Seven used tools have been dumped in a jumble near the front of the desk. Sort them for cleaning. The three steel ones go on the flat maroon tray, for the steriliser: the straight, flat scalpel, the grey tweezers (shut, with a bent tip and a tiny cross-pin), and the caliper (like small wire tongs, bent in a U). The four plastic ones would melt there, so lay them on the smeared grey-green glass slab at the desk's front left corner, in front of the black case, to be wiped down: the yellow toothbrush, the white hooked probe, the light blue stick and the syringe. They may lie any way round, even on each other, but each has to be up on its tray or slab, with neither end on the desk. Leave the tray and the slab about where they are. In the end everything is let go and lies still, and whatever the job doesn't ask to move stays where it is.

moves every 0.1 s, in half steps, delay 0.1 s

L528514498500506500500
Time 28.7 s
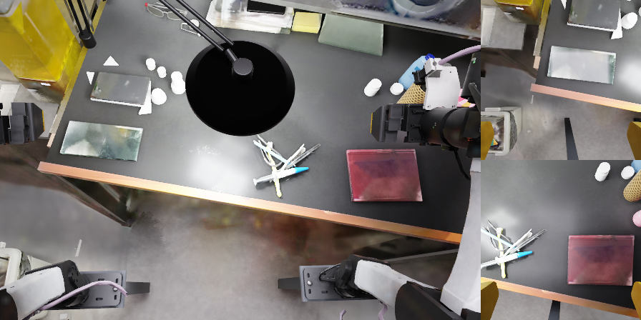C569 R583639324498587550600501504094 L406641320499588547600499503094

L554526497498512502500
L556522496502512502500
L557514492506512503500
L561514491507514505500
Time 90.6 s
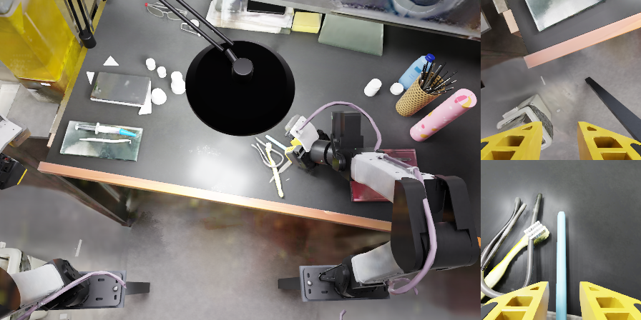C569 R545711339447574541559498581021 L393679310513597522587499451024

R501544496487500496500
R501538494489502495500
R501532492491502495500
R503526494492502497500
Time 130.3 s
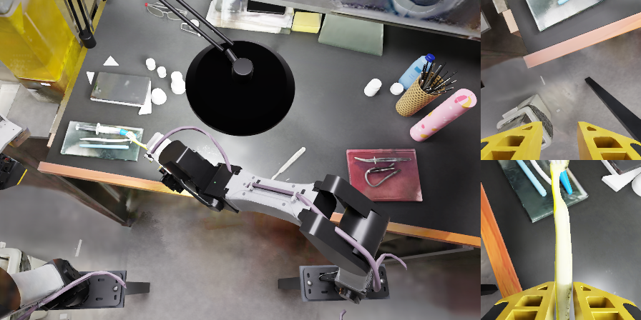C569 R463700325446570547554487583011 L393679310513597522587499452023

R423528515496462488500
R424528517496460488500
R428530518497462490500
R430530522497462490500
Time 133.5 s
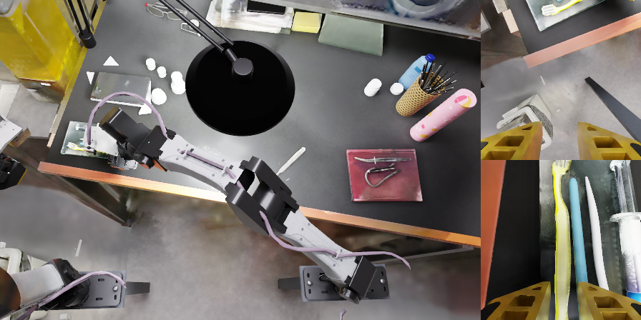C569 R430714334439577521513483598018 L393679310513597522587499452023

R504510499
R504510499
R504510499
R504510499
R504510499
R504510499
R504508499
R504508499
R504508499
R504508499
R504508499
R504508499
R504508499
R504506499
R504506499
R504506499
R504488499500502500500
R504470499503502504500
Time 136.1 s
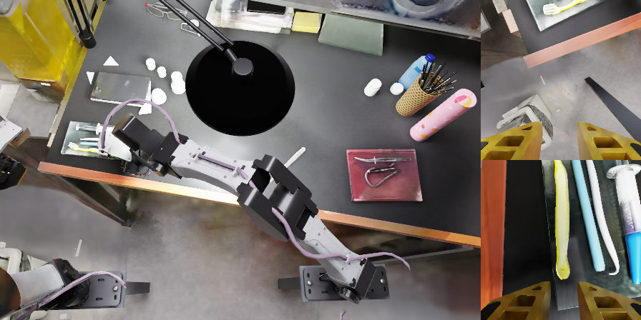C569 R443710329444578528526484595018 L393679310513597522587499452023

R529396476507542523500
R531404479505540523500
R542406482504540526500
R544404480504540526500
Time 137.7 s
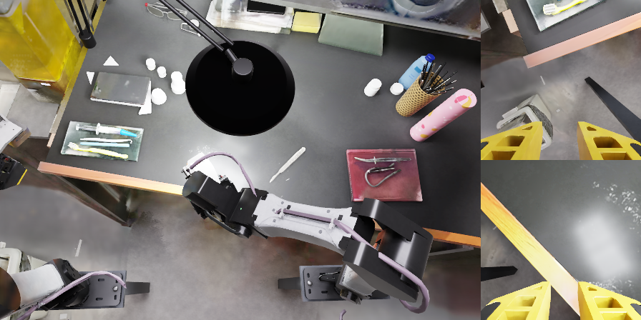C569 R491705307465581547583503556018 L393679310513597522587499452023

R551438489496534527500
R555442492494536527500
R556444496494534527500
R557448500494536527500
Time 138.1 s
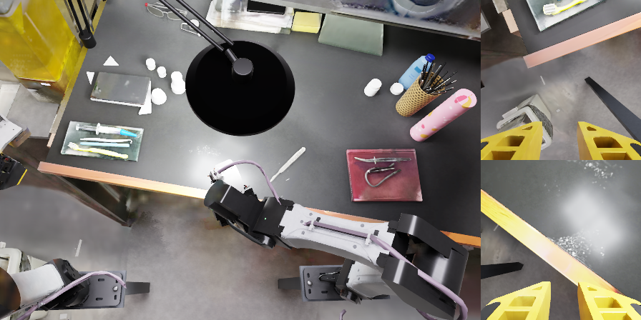C569 R502704303469583547590509544018 L393679310513597522587499452023

R559452500491536525500
R550454499491534525500
R549456503489534526500
R553460507487534526500
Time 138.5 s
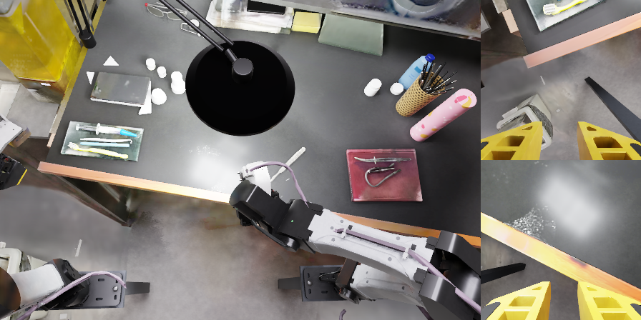C569 R517703302476586545596515523018 L393679310513597522587499452023

R550462509489530524500
R548464513489532522500
R549466517487536522500
R530466516491528519500
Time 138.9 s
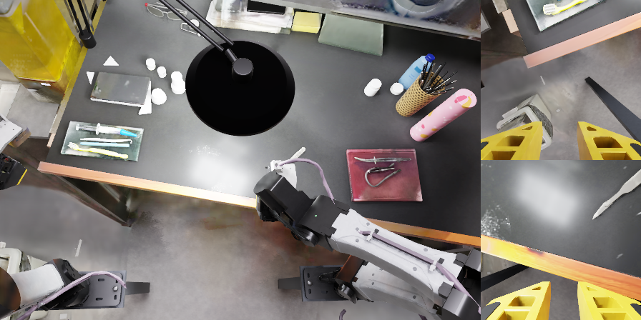C569 R529703302481589540598519505018 L393679310513597522587499452023

R530468526491528519500
R537472535489530520500
R525468535494524517500
R516466542492524517500
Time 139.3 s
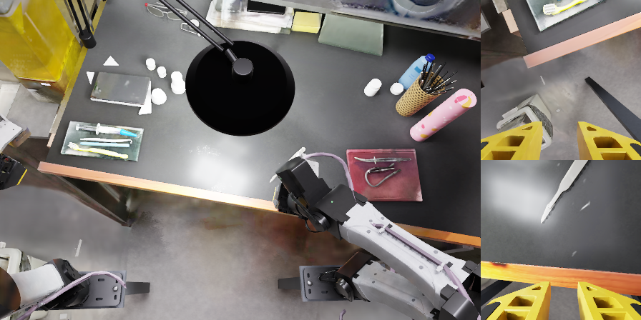C569 R540705304487593533596520483018 L393679310513597522587499452023

R516466554486526516500
R516464574484534516500
R508460588488534518500
R502462599488532518509
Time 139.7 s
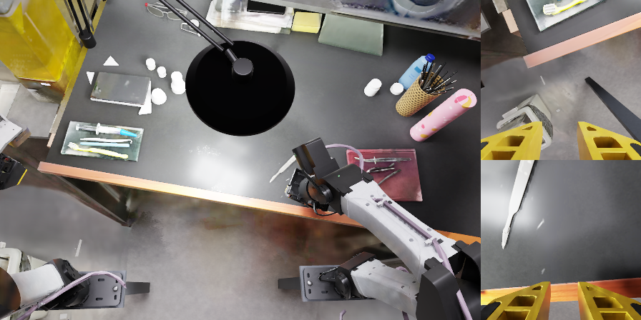C569 R548708309491598519591516462018 L393679310513597522587499452023

R501464607486532518509
R492462590496524515500
R488462590500522514500
R486462589498522512500
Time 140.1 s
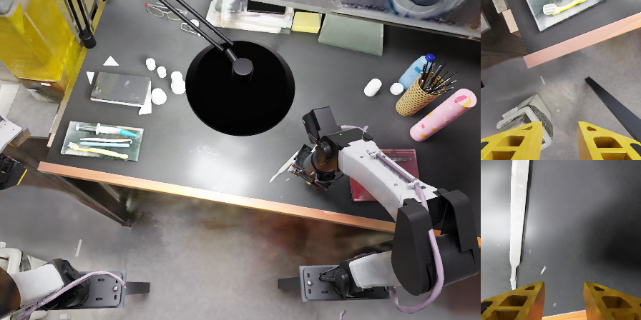C569 R551709319490599506583511445026 L393679310513597522587499452023

R489466594500522512500
R489464578504518512500
R487468564505514509500
R486474558505512507500
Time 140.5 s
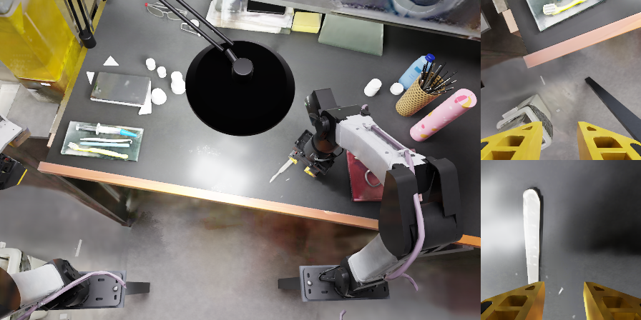C569 R552711327489599497577507436026 L393679310513597522587499452023

R488478556505510505500
R489478552505508505500
R487474552509508505500
R487474554509508505500
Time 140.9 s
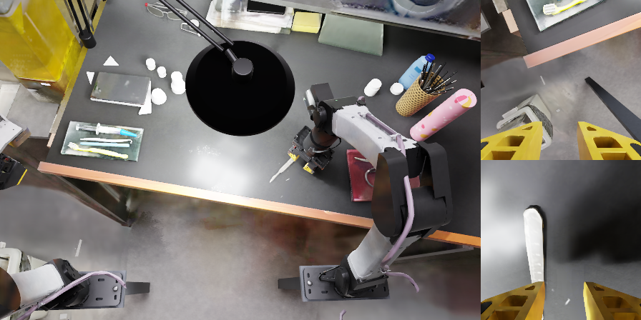C569 R552713329488599491574503433026 L393679310513597522587499452023

R489474552509508505500
R489474552509508505500
R489470548511506505500
R488466546513504504500
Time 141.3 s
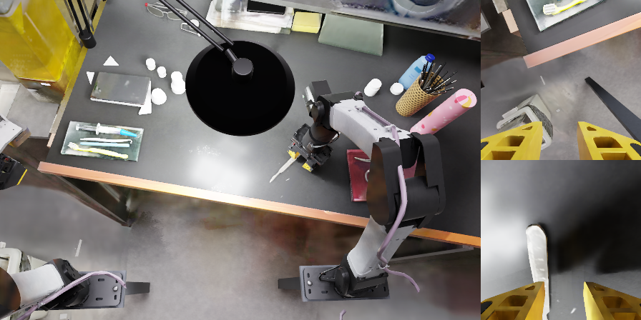C569 R552715331488599487572500431026 L393679310513597522587499452023

R488464542515502504500
R488464542515502504500
R488464542515502504500
R488464542517502504500
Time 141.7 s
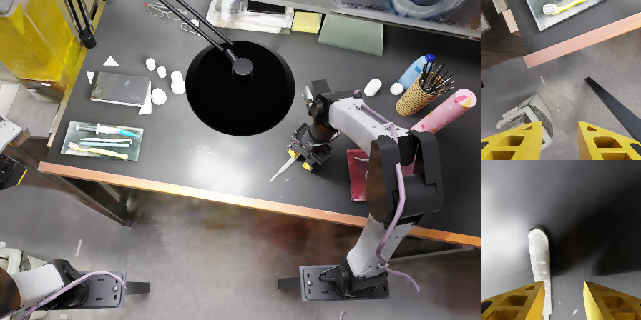C569 R552715332488598487572500430026 L393679310513597522587499452023

R491470534515502504500
R493478519508502503500
R494480515508502503500
R495484511506500503500
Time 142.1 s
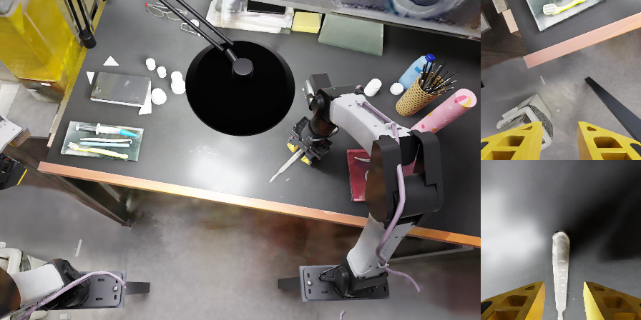C569 R551713336487599491571503429026 L393679310513597522587499452023

R499488504
R499488504
R499492504
R500496502
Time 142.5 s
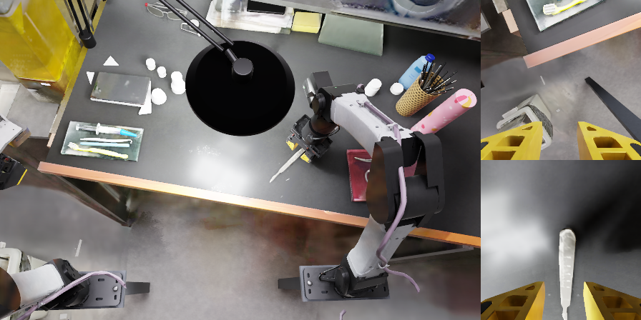C569 R551711336486599493571505429026 L393679310513597522587499452023

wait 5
R500508500498500498500
R500516500
R500524500494500497500
R501532496492500497500
R502538498489500495500
R501546496487500496500
R501548496487500496500
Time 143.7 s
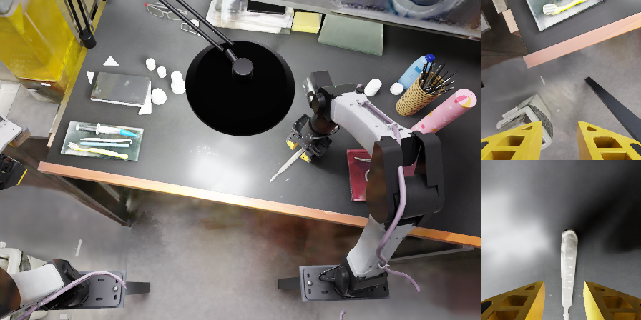C569 R551712336486599492571504429026 L393679310513597522587499452023

R501548496487500496500
R500540498491500495500
R500536498494500497500
R500530498494500497500
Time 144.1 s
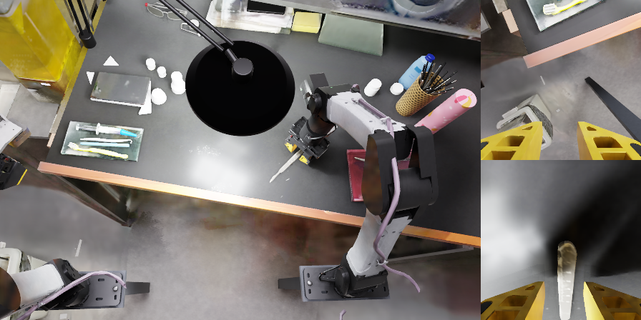C569 R551716336487598489571501429026 L393679310513597522587499452023

R501528496494500497500
R501528494494500497500
R501526494494500497500
R501526494494500497495
R501522494494500497495
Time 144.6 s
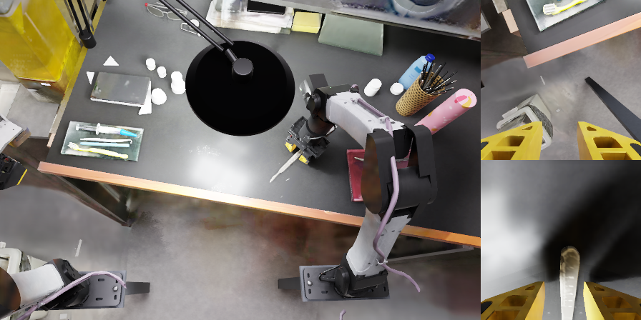C569 R551717336487598488571501429025 L393679310513597522587499452023

R501514496495500497495
R502510498498500498495
R502510498498500498495
R501510496498500498495
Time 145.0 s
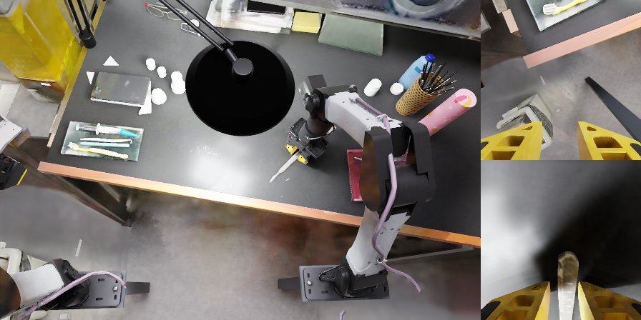C569 R551718336487598487571500429017 L393679310513597522587499452023

R501510496498500498495
R501510496498500498495
R501510496498500498495
R501510496496500499495
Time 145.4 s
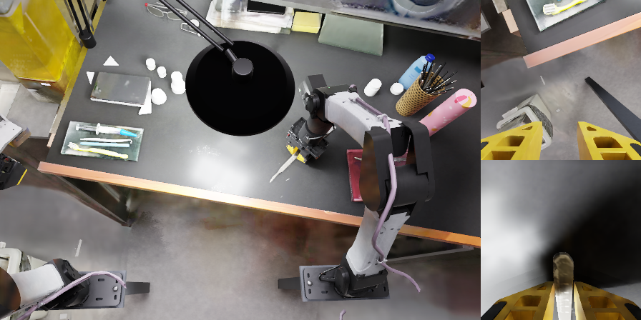C569 R551718336487598487571500429012 L393679310513597522587499452023

R501510496498500498495
R501510496498500498495
R501500496500500500508
R502490498504500499500
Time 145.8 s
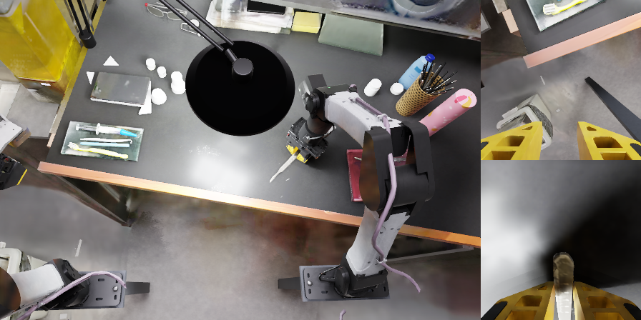C569 R551718336487598487571500429012 L393679310513597522587499452023

R502478498506500501500
R502468500510500503500
R508448497512500502500
R511426494512500502500
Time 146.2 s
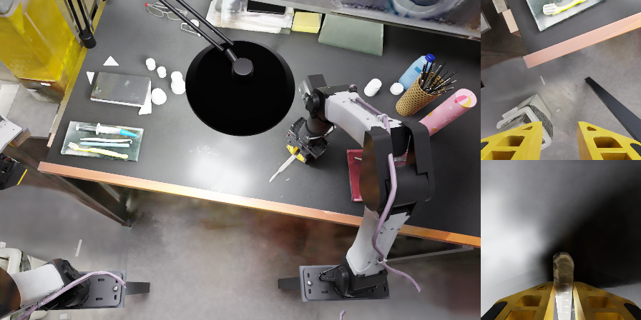C569 R551717337487598488571501429012 L393679310513597522587499452023

R519404489513500504500
R527392488513500504500
R522414497515498504500
R511438507515496504500
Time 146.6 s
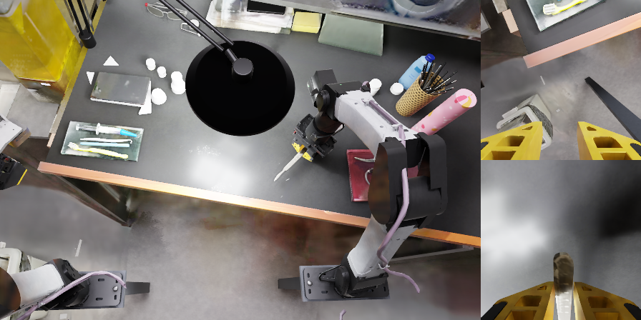C569 R553708335486599490570503428012 L393679310513597522587499452023

R503458506510496503500
R503464504508498501500
R503464504508498501500
R503464504508498503500
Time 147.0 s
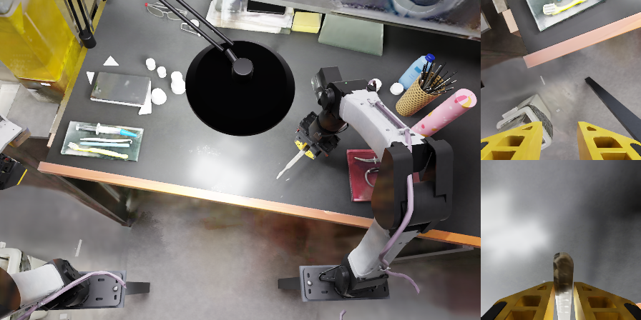C569 R554706335486599492570504429012 L393679310513597522587499452023

R501468506510498503500
R501476506508500501500
R502488502
hold
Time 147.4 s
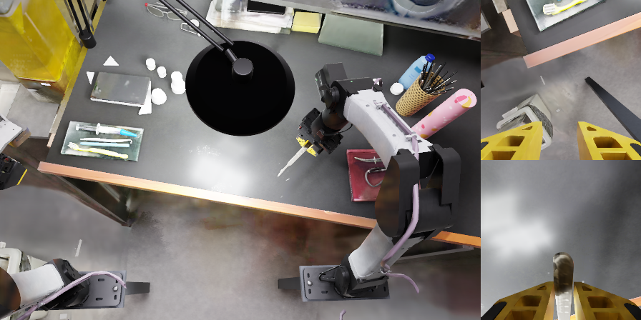C569 R554702336485599496571508430012 L393679310513597522587499452023

hold
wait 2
R529502488498506500500
R556504478498514500500
R557506474498514500500
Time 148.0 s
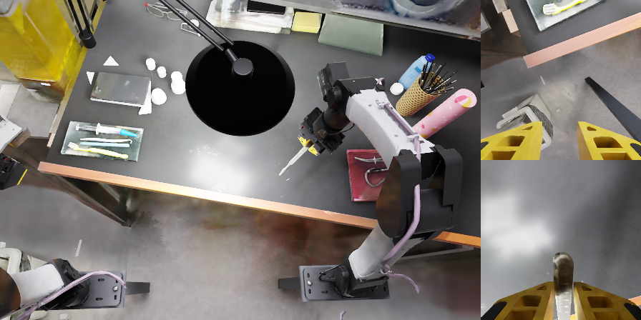C569 R556701336485599497569508428012 L393679310513597522587499452023

R560512463496516501500
R563518459494520499500
R561518461494520499500
R564518465496524501500
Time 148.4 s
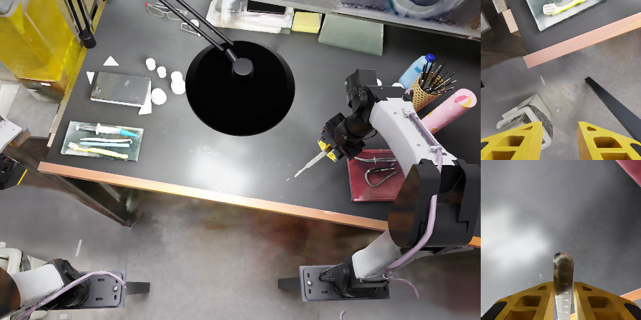C569 R569700331485599498558507419012 L393679310513597522587499452023

R568518464496528501500
R550518469496522501500
R552518469496522501500
R558518466496524501500
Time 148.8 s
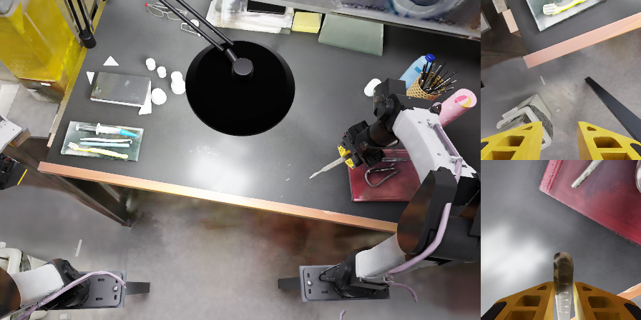C569 R579701328485599500547507412012 L393679310513597522587499452023

R560518465496524501500
R560518465496522501500
R564520465496522501500
R558520466496520501500
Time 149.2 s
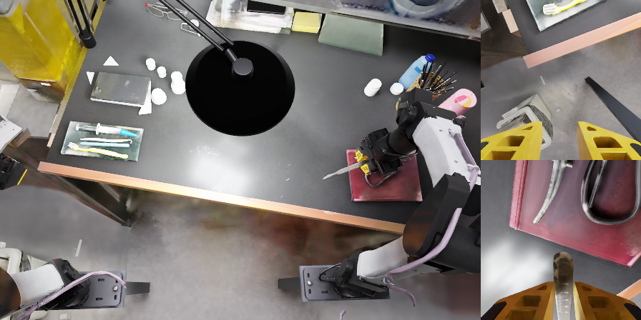C569 R592701324485599502531507405012 L393679310513597522587499452023

R560520465496522501500
R564518465496524501500
R558518466496522501500
R558522466496520501500
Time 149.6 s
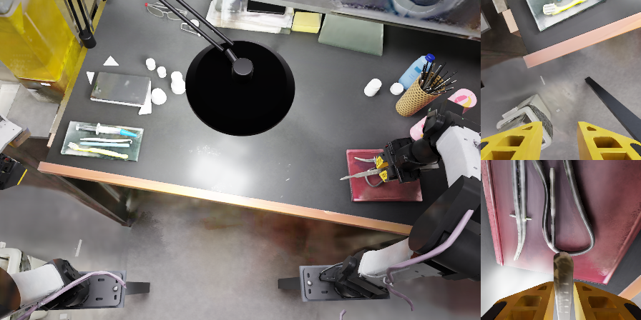C569 R604702319485599505516507402012 L393679310513597522587499452023

R562524467496520501500
R558526470494518501500
R549540475492512503500
R540548482489506506500
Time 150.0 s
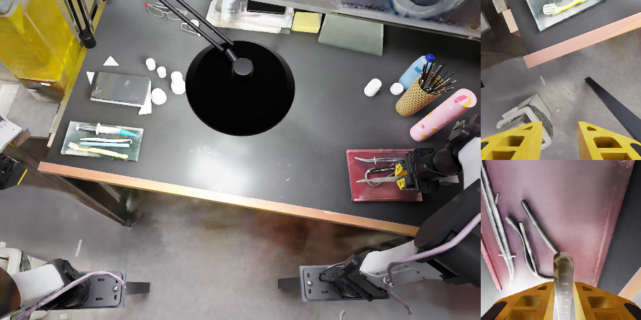C569 R612702315486599506505507400012 L393679310513597522587499452023

R537550487489504506500
R533544489490502503500
R529538492494500501500
R520530495
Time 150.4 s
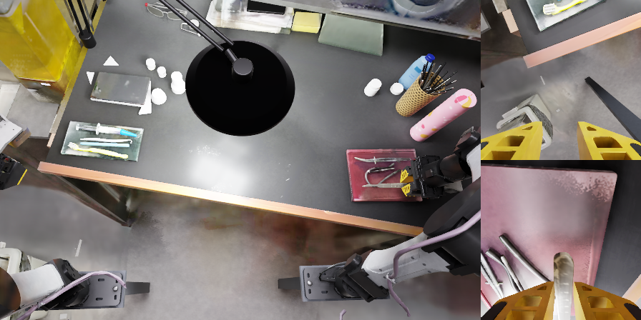C569 R618708312483599503501504400012 L393679310513597522587499452023

R512530498494498501500
R506532501492498503500
R506534499492498503500
R506534499492500503500
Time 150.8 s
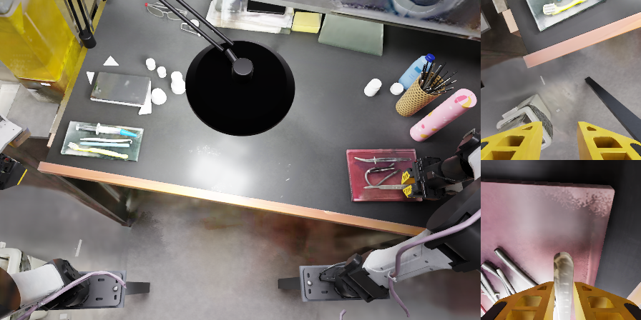C569 R619709312482598502501503400012 L393679310513597522587499452023

R506532499494500501500
R506532499494500501500
R504530497492500501500
R501528496492500503500
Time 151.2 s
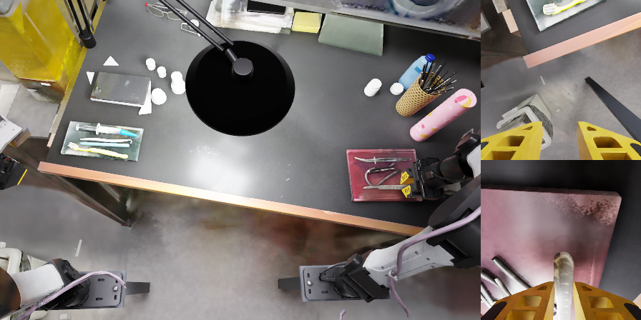C569 R619711312482598502501502400012 L393679310513597522587499452023

R503526495492500503500
R504524497494500501500
R504522497
R502520498
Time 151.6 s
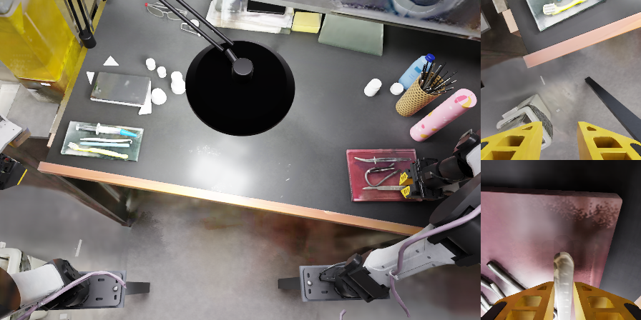C569 R619712312481598501501501400012 L393679310513597522587499452023

R502520498494500501514
R502518498496500501508
R502510500
R500504498
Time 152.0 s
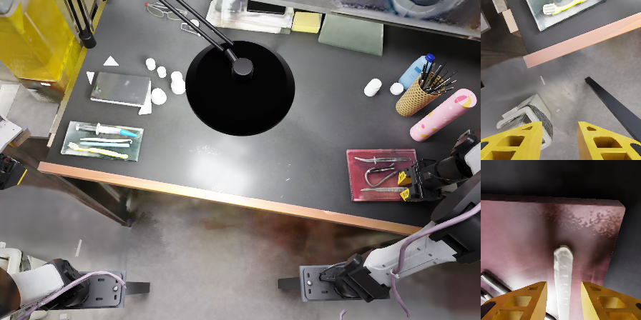C569 R620714312481598499502500400020 L393679310513597522587499452023

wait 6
R498502498
R498502498
R498502498
hold
R498502498
R498502498
R498502498
hold
hold
hold
R498484498504500497500
R498466500509500493500
R495436497513500490500
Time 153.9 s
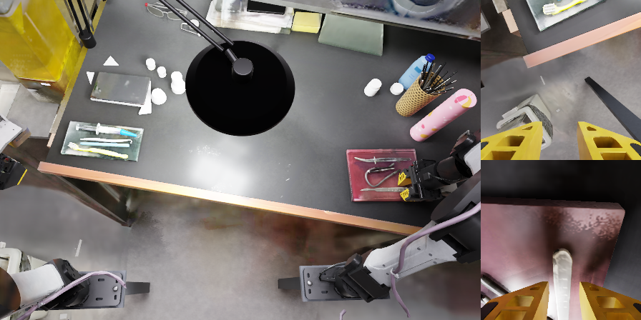C569 R619715312481598499502499400020 L393679310513597522587499452023

R497406496514500488500
R493382493515500490500
R493372491513500490500
R505402503515500490540
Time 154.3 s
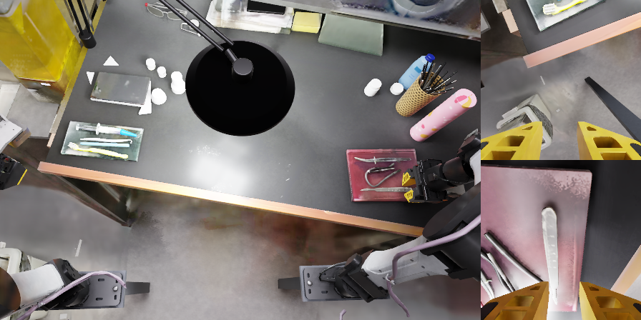C569 R617703309483599501502501400020 L393679310513597522587499452023

R514436514514500488540
R510464511509500493528
R507472507507500495511
R507472507507500495505
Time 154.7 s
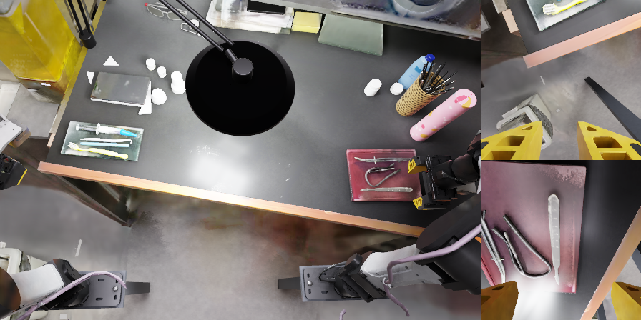C569 R617697309486599504502504400068 L393679310513597522587499452023

R507472509507500495500
R507474509507500495500
R505480507506500497500
R502490502
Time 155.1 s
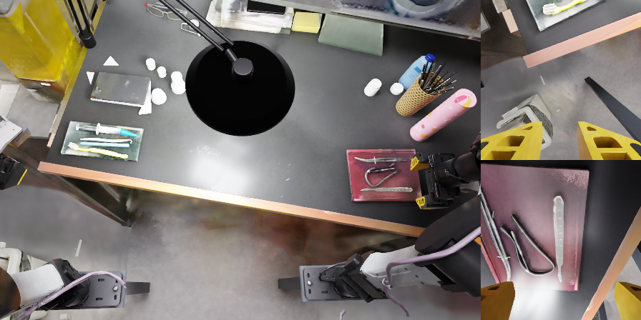C569 R618693310488599506502507400070 L393679310513597522587499452023

hold
hold
hold
hold
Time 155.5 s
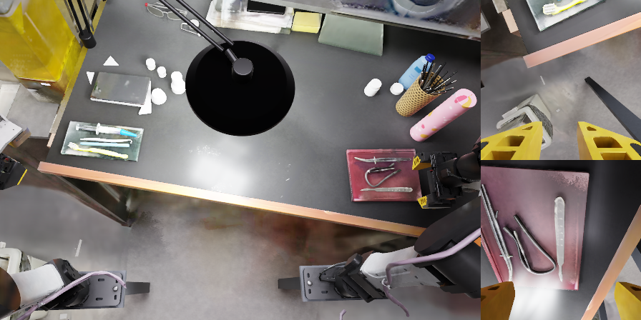C569 R618693309488599506502507400070 L393679310513597522587499452023

hold
hold
hold
hold
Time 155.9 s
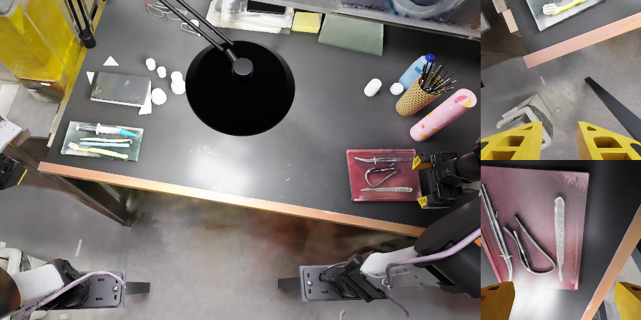C569 R618693309488599506502507400070 L393679310513597522587499452023

hold
hold
hold
hold
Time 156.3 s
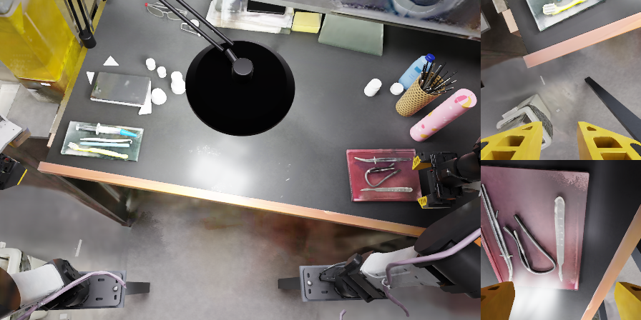C569 R618693309488599507502507400070 L393679310513597522587499452023

hold
hold
hold
hold
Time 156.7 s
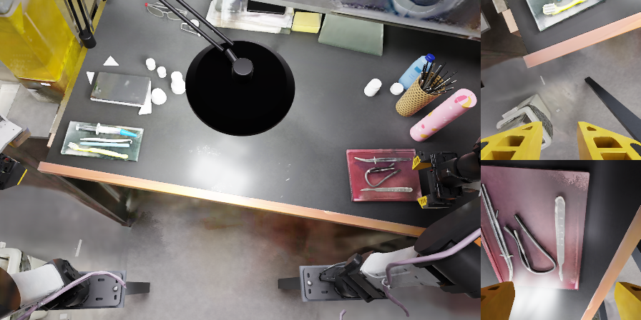C569 R618693310488599507502507400070 L393679310513597522587499452023

done
